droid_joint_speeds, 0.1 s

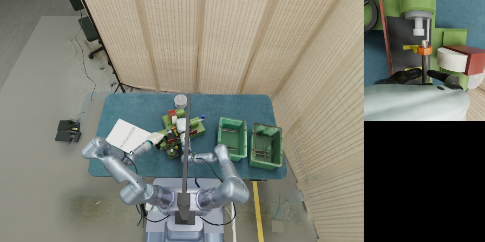R joints 75 -120 35 -70 -27 78 -68, 495 52 151, 31 15 -94, 85 40 34, 8, tips 1 107 99, -20 120 129, -26 79 87, -42 75 79, -59 69 78. L joints -53 -55 2 -124 48 49 13, 338 148 174, -18 -44 -88, 88 -48 6, 44, tips 4 86 123, 21 126 146, 30 69 105, 44 68 91, 58 62 77. Camera -152 -7 1407, 48 3 -88, 3 -100 -2

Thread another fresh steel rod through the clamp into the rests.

[0.18, 0.01, -0.24, 0.18, 0.16, 0.03, 0.25, 1.00, 0.000, 0.000, 0.000, 0.000, 0.000, 0.000, 0.000, 0.000, 0.000, 0.000, 0.000, 0.000, 0.000, 0.000, 0.000, 0.03, 0.00, 0.05, -0.03, 0.06, 0.08, 0.16, 0.50, 0.000, 0.000, 0.000, 0.000, 0.000, 0.000, 0.000, 0.000, 0.000, 0.000, 0.000, 0.000, 0.000, 0.000, 0.000]
